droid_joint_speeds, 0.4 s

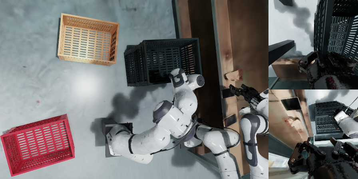R joints -5 -63 -6 -160 -2 126 -12, 350 -355 922, 48 0 -88, -2 100 -1, 88. L joints -28 31 -20 -121 19 149 19, 380 -133 535, 0 0 -100, 99 12 0, 14. Camera 366 614 1901, -3 -30 -95, -1 -95 30

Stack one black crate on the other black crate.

[0.00, 0.00, 0.00, 0.00, 0.00, 0.00, 0.00, 0.00, -0.03, 0.03, 0.02, -0.02, 0.03, 0.05, -0.04, 1.00]
